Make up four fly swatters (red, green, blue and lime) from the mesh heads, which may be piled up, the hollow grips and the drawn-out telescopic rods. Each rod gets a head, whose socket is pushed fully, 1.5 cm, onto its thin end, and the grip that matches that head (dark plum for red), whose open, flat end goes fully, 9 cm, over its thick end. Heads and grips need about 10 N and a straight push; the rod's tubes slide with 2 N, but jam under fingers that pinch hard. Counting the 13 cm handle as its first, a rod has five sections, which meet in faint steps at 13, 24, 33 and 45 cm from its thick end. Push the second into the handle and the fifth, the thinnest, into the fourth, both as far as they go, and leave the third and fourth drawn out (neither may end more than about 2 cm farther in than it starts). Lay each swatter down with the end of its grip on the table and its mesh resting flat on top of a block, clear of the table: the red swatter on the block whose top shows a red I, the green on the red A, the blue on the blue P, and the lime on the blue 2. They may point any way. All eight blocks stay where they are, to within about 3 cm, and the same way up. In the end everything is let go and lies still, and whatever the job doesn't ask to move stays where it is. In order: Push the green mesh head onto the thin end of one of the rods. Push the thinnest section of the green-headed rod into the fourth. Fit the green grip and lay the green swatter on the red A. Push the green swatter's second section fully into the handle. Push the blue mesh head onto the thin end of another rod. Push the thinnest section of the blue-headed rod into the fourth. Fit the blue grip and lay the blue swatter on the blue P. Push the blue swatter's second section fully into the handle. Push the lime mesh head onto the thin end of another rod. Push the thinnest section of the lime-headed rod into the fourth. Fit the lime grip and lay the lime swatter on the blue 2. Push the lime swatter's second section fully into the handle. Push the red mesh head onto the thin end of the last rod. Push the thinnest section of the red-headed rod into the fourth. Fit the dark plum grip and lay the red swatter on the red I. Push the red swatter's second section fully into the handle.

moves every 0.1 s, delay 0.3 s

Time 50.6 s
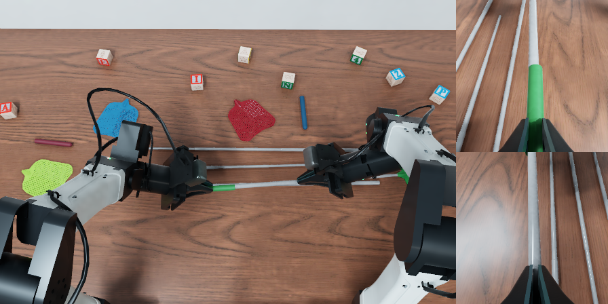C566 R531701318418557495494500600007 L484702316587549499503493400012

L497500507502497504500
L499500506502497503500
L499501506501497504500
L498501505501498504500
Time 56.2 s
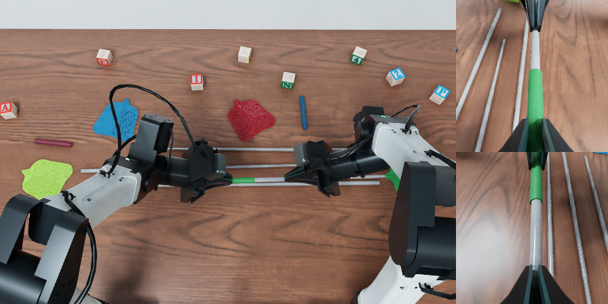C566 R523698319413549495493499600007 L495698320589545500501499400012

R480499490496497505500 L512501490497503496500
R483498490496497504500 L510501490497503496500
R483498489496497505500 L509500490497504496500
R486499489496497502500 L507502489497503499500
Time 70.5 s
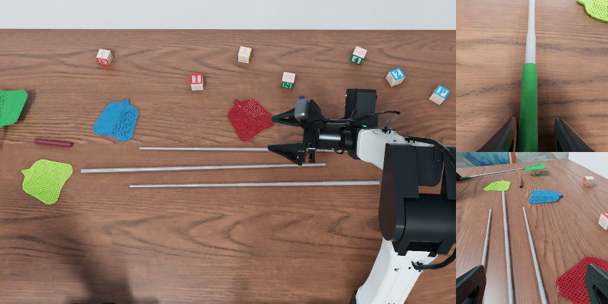C566 R515697342403522513516509598052 L348723284511545589599490492029

R481506483506494488500 L493455506502499507500
R481508481504494488500 L504464517499500506533
R482511479502494487500 L517475528496501502533
R482512479501494488500 L522479531494501500516
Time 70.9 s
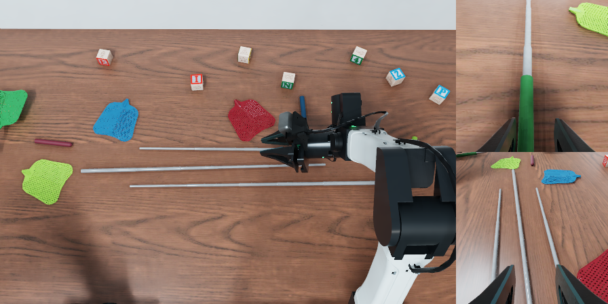C566 R510701337406533508509502600030 L348715283510547588600494492029

R482512479501494488500 L523482531493500499529
R483511480501494488500 L524488531493499498529
R482511479501494487500 L528491534492499497513
R487507484501496491500 L521492524494498496500
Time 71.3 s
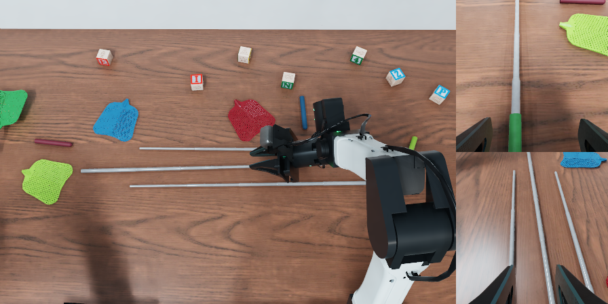C566 R505705331410544503504501600030 L353710292510553584599500488077

R493503491501498494500 L521491524494497497500
R498499495500499497500 L521492527493497499500
R497497496 L528491533492499499500
R496495497 L520491524495498498500
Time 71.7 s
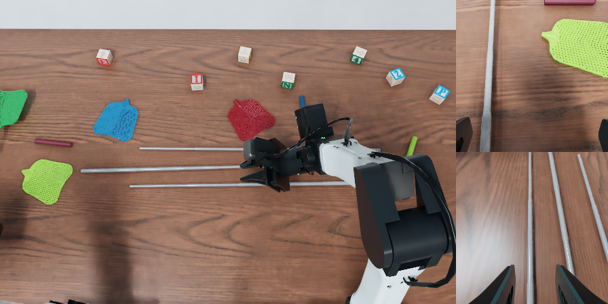C566 R501709326415553499499501600030 L361709301511561579599500486090

R496495497 L519493522494497498500
R496495498 L521494526493497499500
R497496499 L527492533492499500500
R498498500 L519492523495497499500
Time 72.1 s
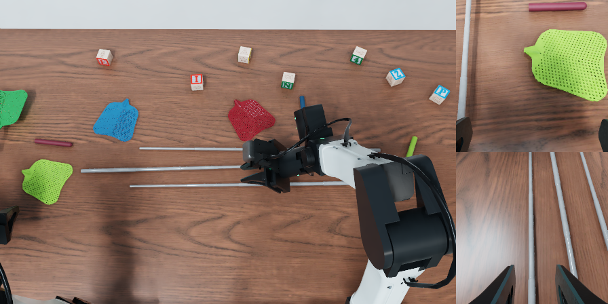C566 R501709326416554499499501600030 L368708310512567573599500484090

L518493522494496500500
L520492526493497501500
L526491533492499501500
L515489525496497501500
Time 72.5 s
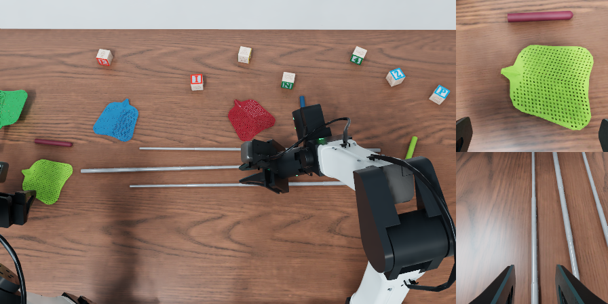C566 R500708325416554498498500600030 L376708319512574566598500482090

L511485528496496503500
L513484533496497503500
L519482540495499504500
L512486530496498502500
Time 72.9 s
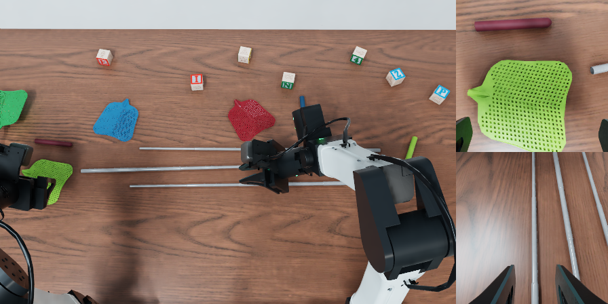C566 R500708325416554498498500600030 L385710326513581558598499480090

L512491529495497501500
L515493531493497501500
L522492539493499502500
L514491531496498502500
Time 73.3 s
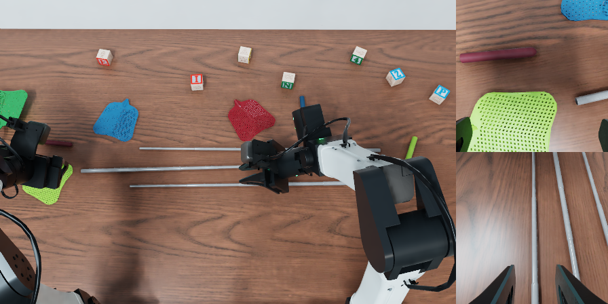C566 R500708325416554498498500600030 L393707336511586550597501477090

L514491530496497502500
L517491532494498502500
L523491540493499502500
L516491532497499502500
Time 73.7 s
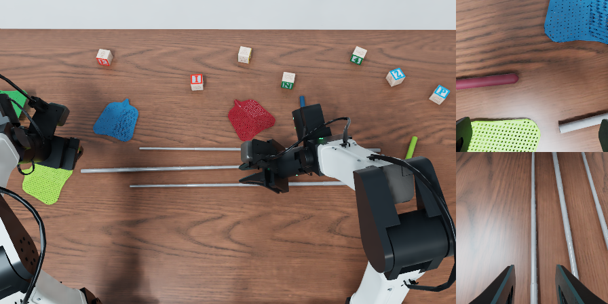C566 R500708325416554498498500600030 L399706343510590543597501475090

L515491532497498502500
L518491533495498502500
L524491541494499503500
L519493532497499502500
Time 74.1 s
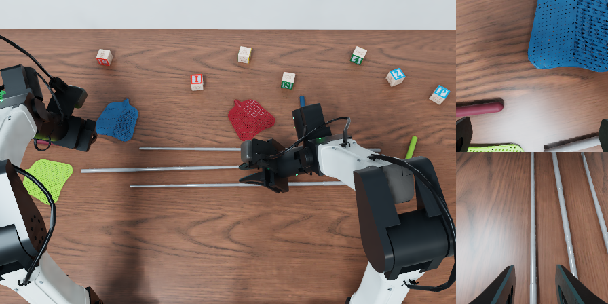C566 R500708325416554499498500600030 L406706352509593534596501473090

L518493532497498502500
L518493531495498502500
L519493535496499502500
L520494531497499502500
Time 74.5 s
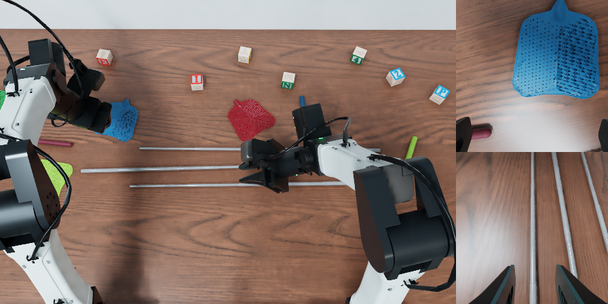C566 R500708325416554499498500600030 L413705361508596526595500470090

L515499525497499501500
L510503520497498501500
L507506516497498500500
L507506514497498500500
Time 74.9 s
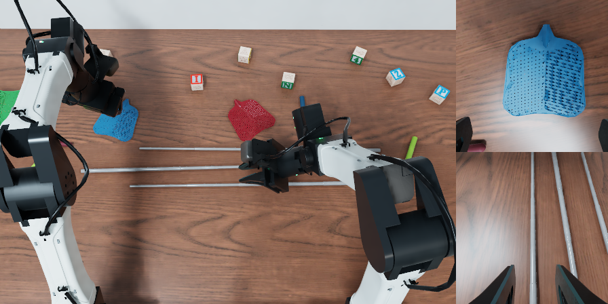C566 R500708325416554499498500600030 L419704369505598518595501468090

L507504513
L508503512499499500500
L508502510
L508503511499499500500
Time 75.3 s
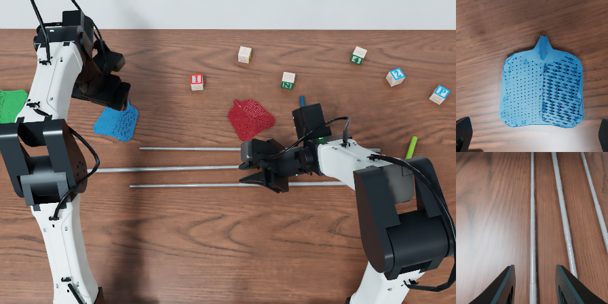C566 R500708325416554499498500600030 L421708372504599512595499469090

L507502510499498499500
L506501508
L504500507
L504498505
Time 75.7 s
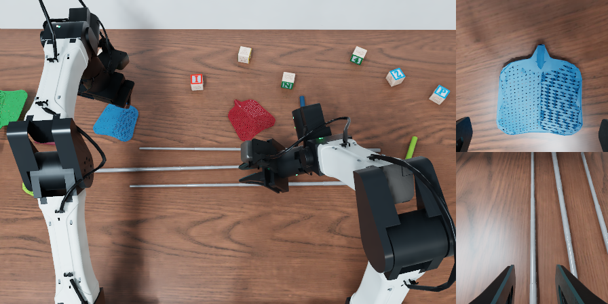C566 R500708325416554499498500600030 L422709374504600509595499468090

L504498505
L505498504
L505498504
L504499503
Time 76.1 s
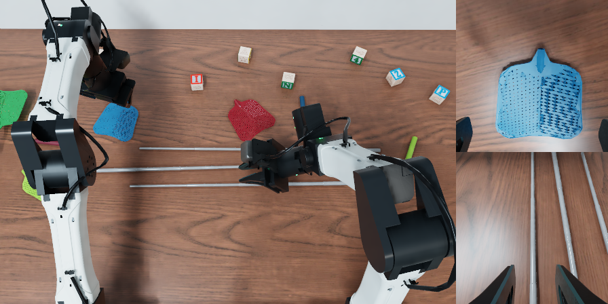C566 R500708325416554499498500600030 L422709374504600509595499469090

L503500502
hold
hold
hold
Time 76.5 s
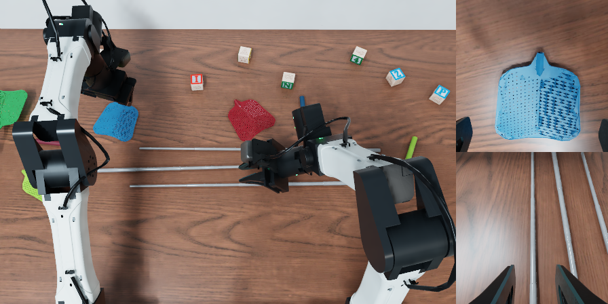C566 R500708325416554499498500600030 L422709375504599510595499470090

hold
R494512499500500500494 L503511504500501500500
R490522499500500500494 L504520507500502501500
R490527496 L505523507
R494532490493502498500 L504522506
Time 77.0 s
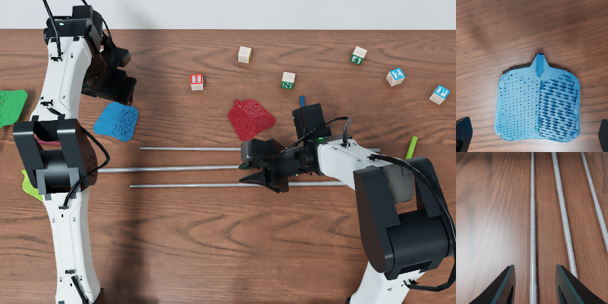C566 R499708326416554499498498600027 L422709376504599510596499470090

R497530490493502498500 L502518506500502501500
R499529490493502497500 L501517505
R500527490494502497500 L500516505
R501524491494502497500 L501511506
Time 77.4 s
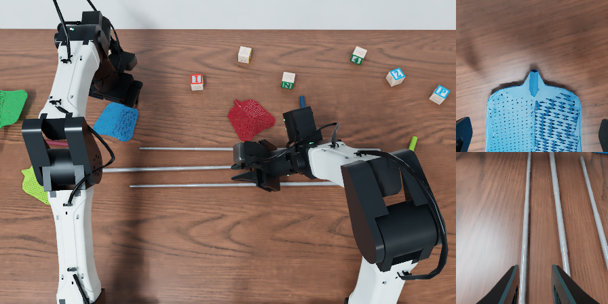C566 R495713327415552500496495600025 L425716378504599509595499469090

R502521491494502497500 L500506505
R504521492495502497500 L500503504
R504521492496502497500 L499501503
R504523492496502497500 L499500503
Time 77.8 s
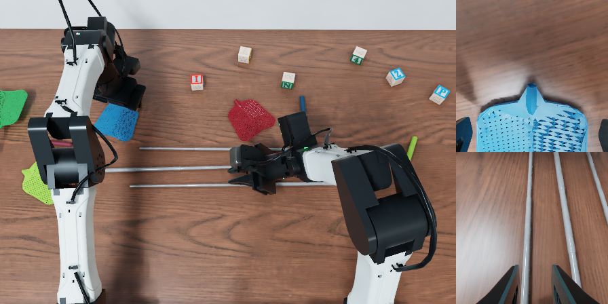C566 R494716327415552498496497600025 L425721378504600508595498468090

R504524491495502497500 L499500502
R504521491495502497500 L499500502
R504518490495502497500
R505515491495502497500
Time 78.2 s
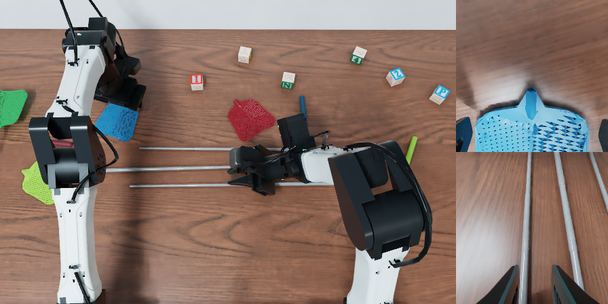C566 R493719327414552499496496600025 L425721379504600509595499468090

R505515491495502497500
R505515491495502497500
R505514491495502497500
R504512493496502497500
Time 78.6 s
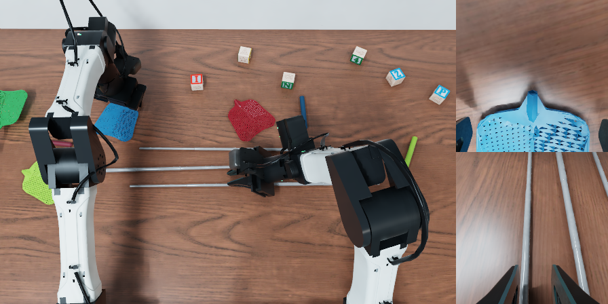C566 R493719327414552499497496600025 L425721379504599509595499468090

R503507498
R501503500
hold
hold
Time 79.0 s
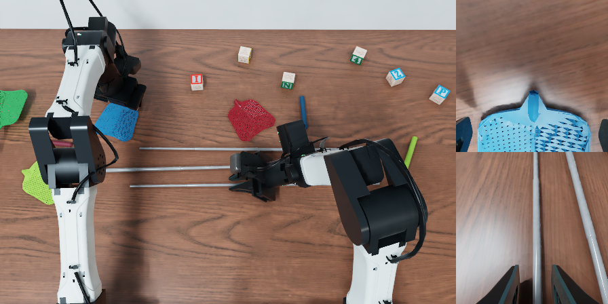C566 R494723325415553498498501600025 L425721379504599509595499468090

hold
hold
hold
L499502500
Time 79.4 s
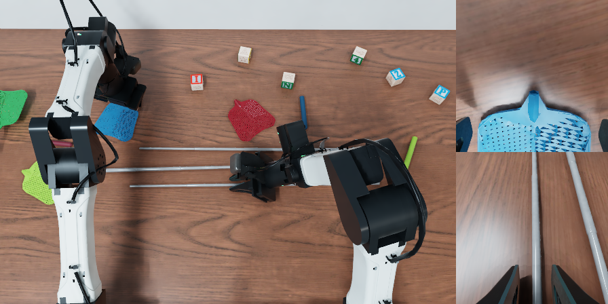C566 R495723325416554498499501600025 L425721380504599510595500468090

L498504500
L497506499
L497508497
L496509493
L495506492
L496501494
L497498495
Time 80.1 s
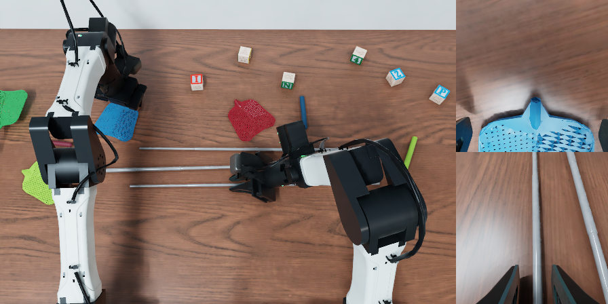C566 R495723325416554498499501600025 L425724380504599510594500467090

L498498495
L498498495
L498498495
L498498495
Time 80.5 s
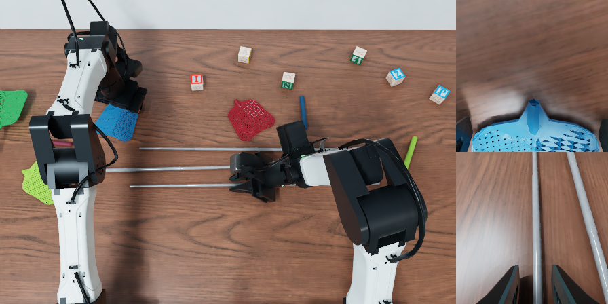C566 R495723325416554498499501600025 L425724379504599510594500467090

L498498496
L498498497
L498498498
L498498498
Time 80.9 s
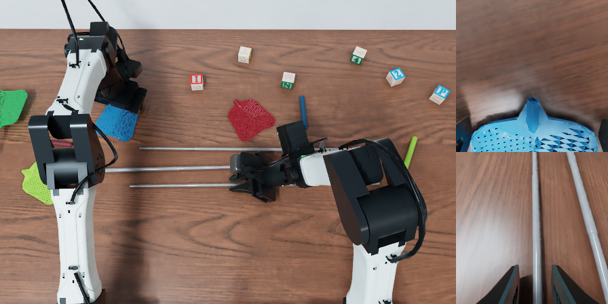C566 R495723325416554498499501600025 L425725379504599510594500467090

L498498499
L498498500
L498498501
L498498501
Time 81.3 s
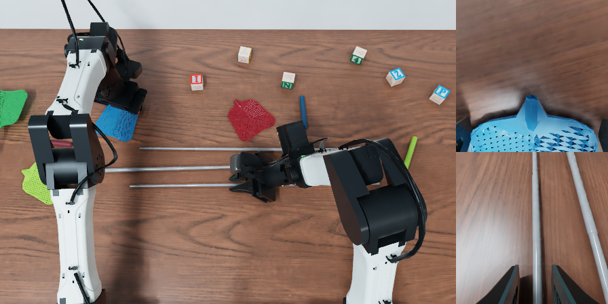C566 R495723325416554498499501600025 L425725378504599509594499467090

L498498502
L498498501
L498498502
L499498502
L501498502
L502498502
L502498502
R500500500501500500495 L502498502501500500495
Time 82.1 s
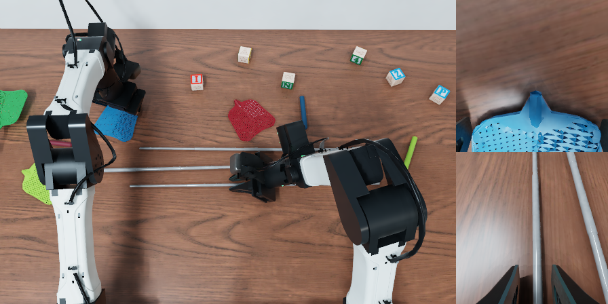C566 R495723325416554498499501600025 L424725378504600509594499467090

R500500500501500500495 L502498502501500500495
R500500499500500500492 L502498502501500500492
R500500500500500500492 L501498502501500500492
R500500500500500500492 L501498501501500500495
R500500500500500500494 L501498501501500500506
R500500500500500500495 L501498501
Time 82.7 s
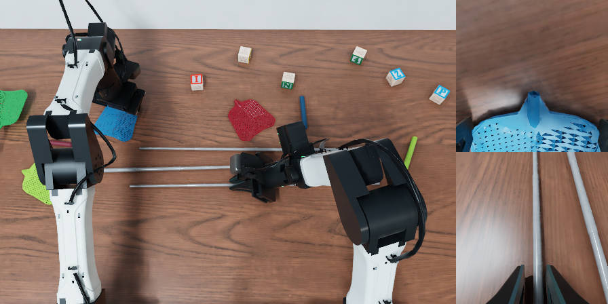C566 R495723325416554498499501600014 L424725378504600509594499467087

R500500500500500500495 L501498501
R500500500500500500495 L501498501
R500500500500500500495 L501498501
R500500500500500500495
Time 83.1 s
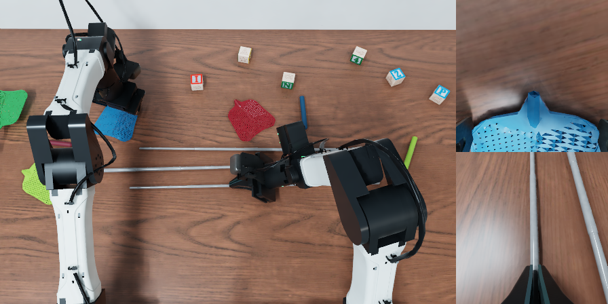C566 R495723325416554498499501600006 L424724378504600509594499467087

R500500500500500500506
R500495499 L500492499
R501490497 L500485498
R501489487 L500476492500504500500
R502487479501500502500 L501468489501508500500
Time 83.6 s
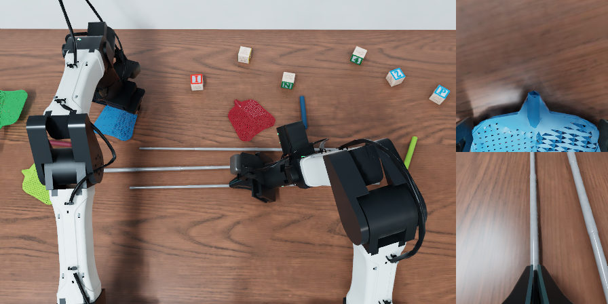C566 R495723325416554498499501600006 L424724378504599510594500467087

R502488470 L501468480501514500500
R502489466501501503500 L501475472500519500500
R502490462500501504500 L500490465499523500500
R502491461499501504500 L499502463499525500500
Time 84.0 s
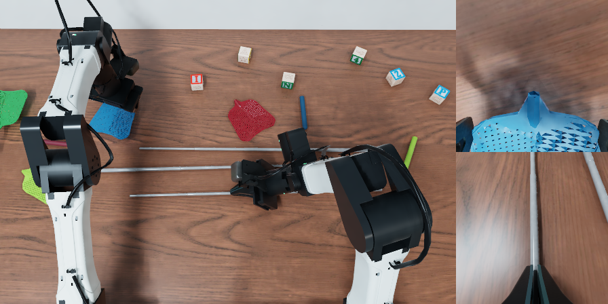C566 R495722317416554498498501600006 L424714375504599510593500463087

R501492475499501503500 L499508461498527499500
R499492489498501502500 L499509460497527499500
R498492501 L499508461498528498500
R498492503 L500507462499528498500
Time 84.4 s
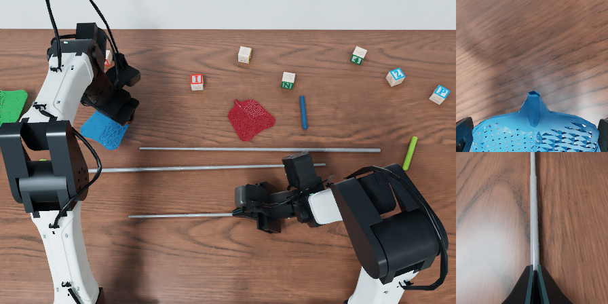C566 R496722304414552498498501600006 L425711363504599510582502443087

R498492503 L500507462499528497500
R498491503 L500508462498528497500
R498493502 L501508462498528497500
R499495501 L501509462499528497500
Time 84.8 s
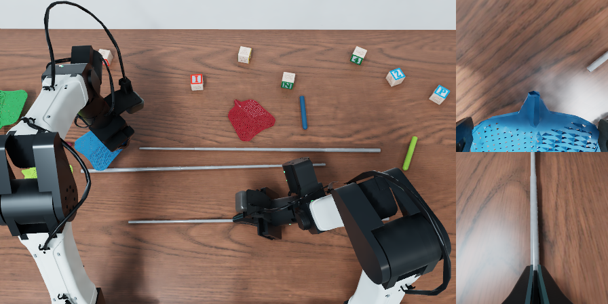C566 R496722304414552498499502600006 L424713351506600508564502424087

L502508462499529497500
L501508462498529497500
L501507475499521497500
L501507477499519497500
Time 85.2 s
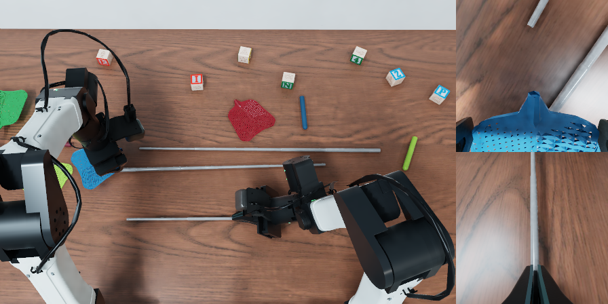C566 R496720304414550498499501600006 L424714338508600505542501409087

L502508478499518497500
L502507475498517497500
L502506484498513497500
L502506487498511497500
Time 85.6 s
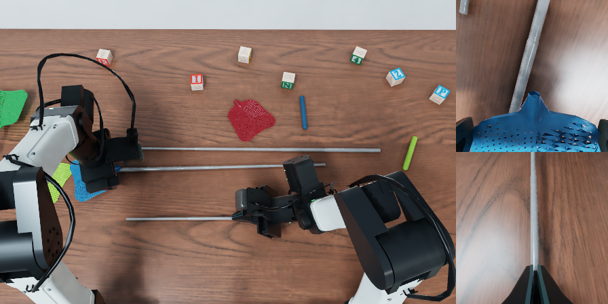C566 R496720304414550498499501600006 L424715330509600503523501403087

L502506487498510497500
L502506486498509497500
L501506488499508497500
L501506489499507497500
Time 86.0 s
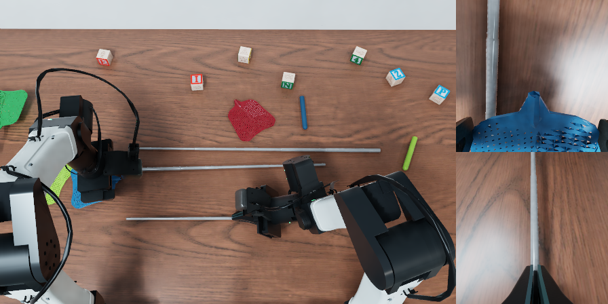C566 R496720304414550498499501600006 L424715325509600501511500401087

L501506488498507496500
L502506488498507496500
L502506491498506497500
L502505494498504497500
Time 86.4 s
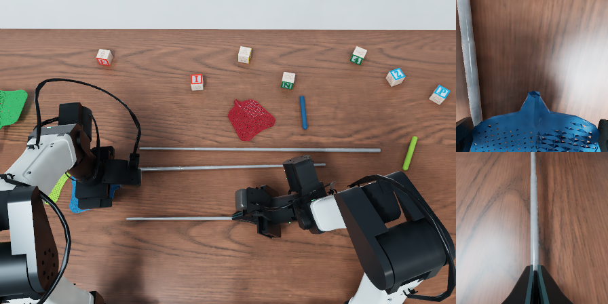C566 R496720304414550498499501600006 L424716322509600501504500400087

L502505496498503497500
L502505497498502497500
L502505497498501497500
L502505497498501497500
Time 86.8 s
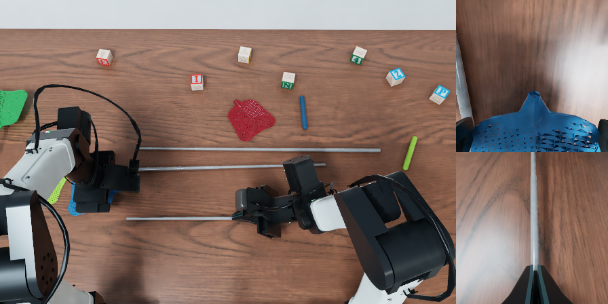C566 R496720304414550498499501600006 L424716320509600500499500400087

L502505497498500497500
L501504497498500497500
L501504497
L501504498
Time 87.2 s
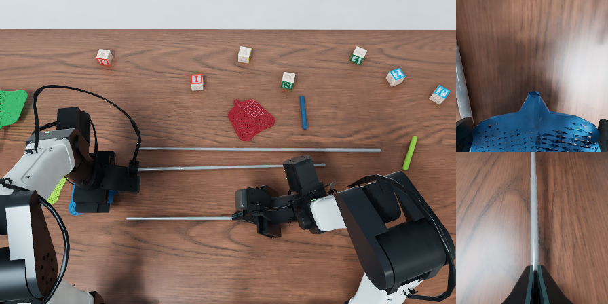C566 R496720304414550498499501600006 L424716320510599500498500400087

L501504498
L500503498
hold
hold
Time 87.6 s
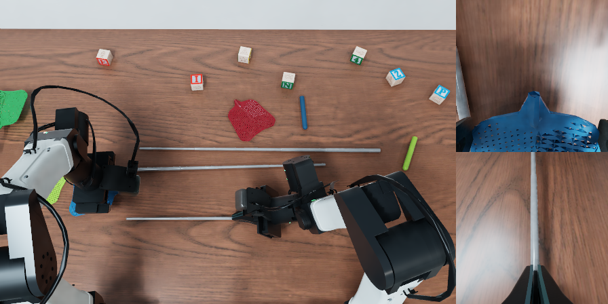C566 R496720304414550498499501600006 L425717320512599499498500400087

hold
L501502490500500501490
L502503481500501502490
L502501484
L501495490504501503490
L501494492505502504490
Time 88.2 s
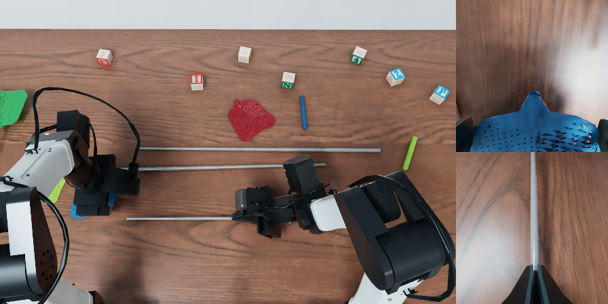C566 R496720304414550498499501600006 L425720315513599495499495400087

L501495488504502504490
L499495494504501504490
L499495496504502504490
L499495497504502504490
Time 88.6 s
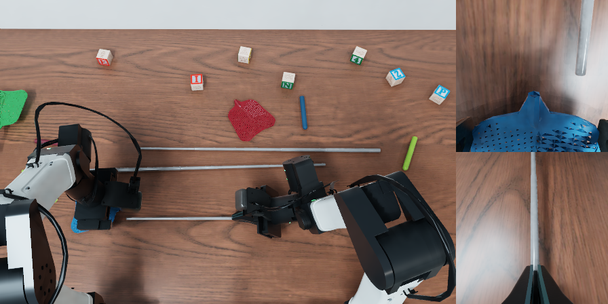C566 R496720304414550498499501600006 L426720310512599496499496400087

L499495496503502504490
L499496497504502504490
L500496497504502504490
L500496496503502504490
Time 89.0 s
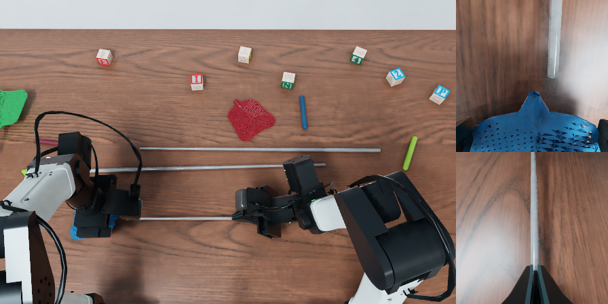C566 R496720304414550498499501600006 L426720307512599496499496400087

L500495499503502504490
L499495501503502504490
L499495503503501504490
L499495503503501503490
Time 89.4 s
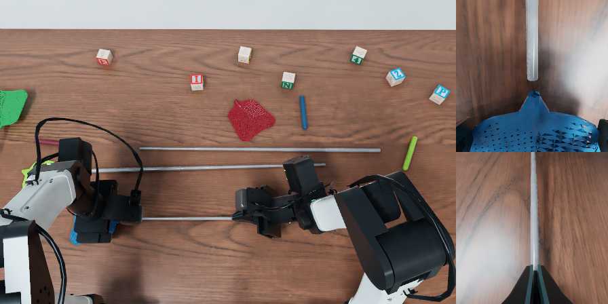C566 R496720304414550498499501600006 L426720304511599496498496400087

L499495503503501503490
L499495504503501503490
L499496503503501503490
L499498502
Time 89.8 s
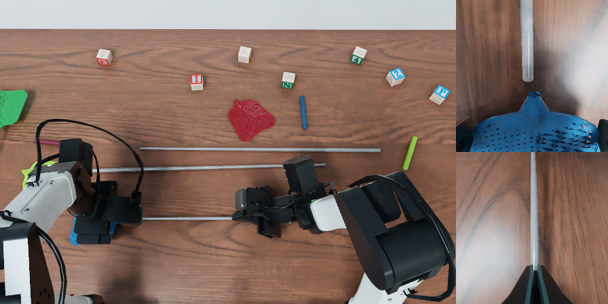C566 R496720304414550498499501600006 L426720304510599497497497400087

hold
hold
hold
hold
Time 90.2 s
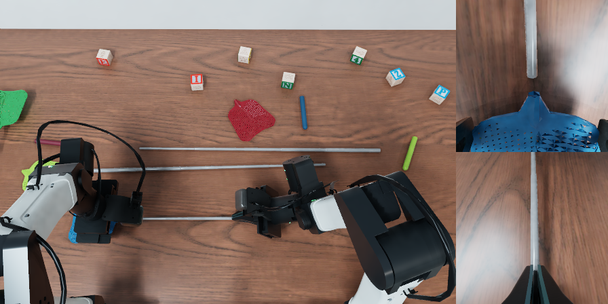C566 R496720304414550498499501600006 L426719305508600499496499400087

hold
L502500500
L504500501500499499490
L506500501
L506500501
L505500500
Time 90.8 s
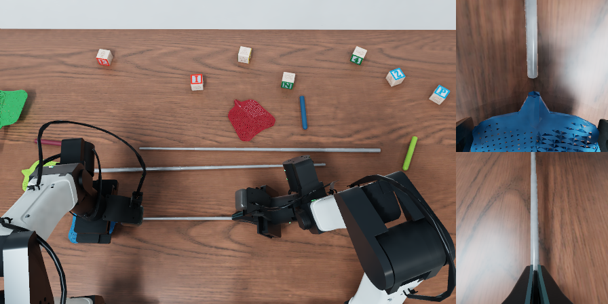C566 R496720304414550498499501600006 L426719305507600499496499400087

L503500500
hold
hold
hold
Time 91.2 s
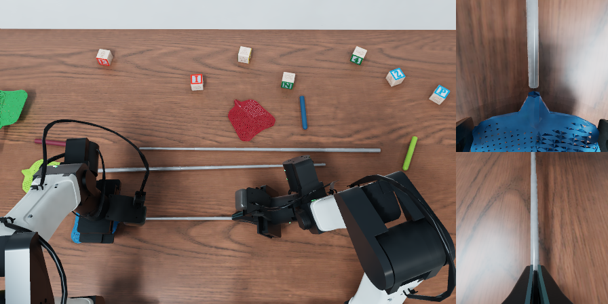C566 R496720304414550498499501600006 L427719305507600499497499400087

L501499501
hold
hold
hold
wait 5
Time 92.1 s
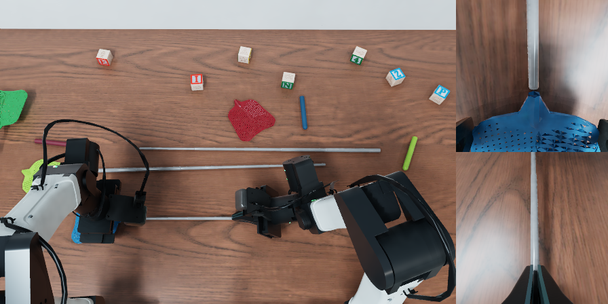C566 R496720304414550498499501600006 L428719305508600499497499400087

L503499500500501500490
L505500500500503500490
L506500501500503500490
L505500501
L507500500500500500490
L509500501500498500490
